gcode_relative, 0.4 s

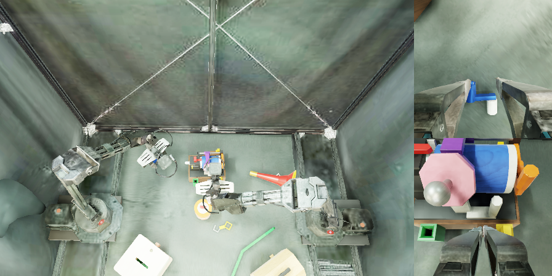R 159 -17 72, 64 3 -77, 5 -100 1, 0. L 243 231 44, -16 -13 -98, -72 69 2, 33. Camera -229 12 1245, 45 0 -89, 2 -100 1

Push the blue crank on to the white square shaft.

T1 G91 G1 X-0.3 Y0.4 Z-0.8
T2 G91 G1 X11.1 Y2.8 Z-2.3 A-0.2 B-1.4 C0.5 S33.0
